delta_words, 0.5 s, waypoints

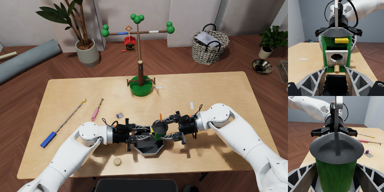R 64 840 401, -94 34 -8, -8 1 100, 56. L 10 863 396, 98 16 10, 10 0 -99, 28. Camera 974, -1 82 57, 100 1 0

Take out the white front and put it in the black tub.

R right 0 tipaway 0 close 40 L right 2 down 1 tipaway 0 close 28
